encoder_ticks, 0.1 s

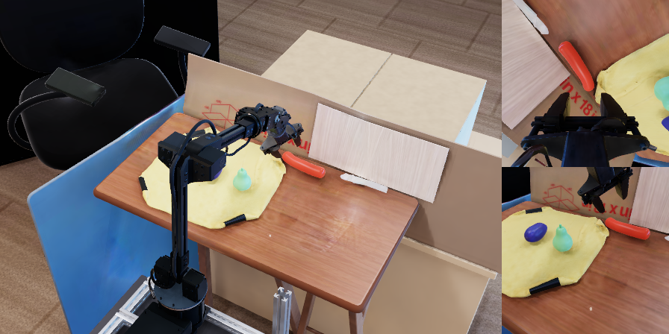R joints -1 4 14 1 39 -57, 392 -12 100, 52 0 -86, -70 57 -42, 39. Camera -566 -474 987, 65 37 -67, 50 -87 0
2037,2088,2202,2064,2490,1395,39

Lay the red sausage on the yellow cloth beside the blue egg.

2016,2151,2106,2059,2593,1297,38
